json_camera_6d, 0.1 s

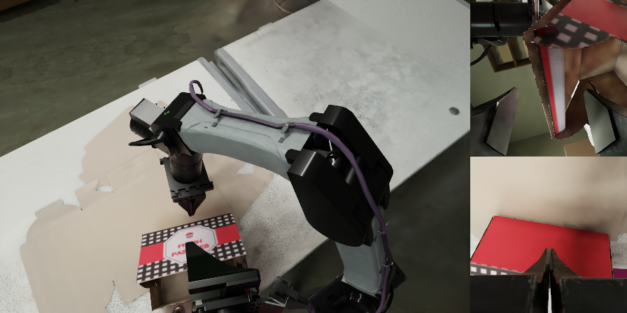R -94 108 630, -13 58 81, 94 -18 29, 0. L -65 173 502, -20 -73 65, -5 68 74, 78. Camera 685, 0 -46 -89
{"right": {"position": [-0.094, 0.108, 0.630], "rotation": [-0.312, -0.796, 0.518, 0.941, -0.182, 0.285], "gripper": 0.000}, "left": {"position": [-0.065, 0.173, 0.502], "rotation": [0.978, -0.115, 0.176, -0.053, 0.676, 0.735], "gripper": 0.078}}

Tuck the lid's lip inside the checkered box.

{"right": {"position": [-0.094, 0.108, 0.630], "rotation": [-0.312, -0.797, 0.518, 0.941, -0.182, 0.286], "gripper": 0.000}, "left": {"position": [-0.060, 0.160, 0.491], "rotation": [0.984, -0.152, 0.092, 0.022, 0.622, 0.783], "gripper": 0.078}}
